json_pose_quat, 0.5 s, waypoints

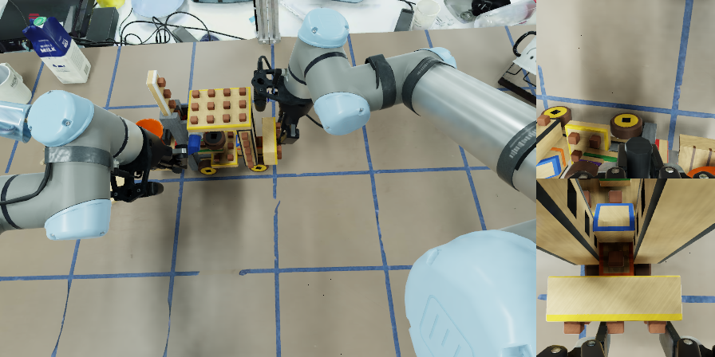R 619 -25 103, 0 25 -97, 100 1 0, 46. L 519 202 151, 25 -22 -94, -1 97 -23, 21. Camera 177 -20 802, 42 4 -91, -2 -100 -5
{"right": {"position": [0.619, -0.025, 0.103], "rotation": [0.088, -0.699, -0.704, -0.088], "gripper": 0.046}, "left": {"position": [0.519, 0.202, 0.151], "rotation": [0.125, -0.019, 0.986, -0.113], "gripper": 0.021}}

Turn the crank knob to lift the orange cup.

{"right": {"rotation": [0.089, -0.699, -0.704, -0.088], "gripper": 0.005}, "left": {"position": [0.520, 0.210, 0.187], "rotation": [0.128, -0.019, 0.985, -0.117], "gripper": 0.000}}
